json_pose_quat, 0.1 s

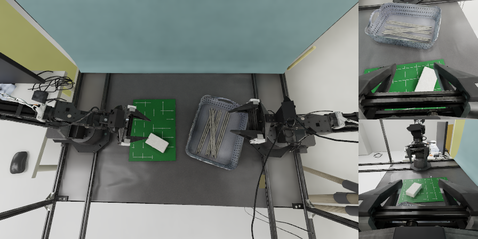R 5 -190 290, 0 100 0, 100 0 -2, 65. L -11 131 203, -4 -87 -48, -100 7 -5, 65. Camera -141 -5 809, 27 1 -96, 2 -100 0
{"right": {"position": [0.005, -0.190, 0.290], "rotation": [0.505, -0.506, -0.494, -0.495], "gripper": 0.065}, "left": {"position": [-0.011, 0.131, 0.203], "rotation": [0.357, 0.580, -0.637, 0.361], "gripper": 0.065}}

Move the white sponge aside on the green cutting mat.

{"left": {"position": [-0.021, 0.113, 0.187], "rotation": [0.297, 0.579, -0.694, 0.309]}}
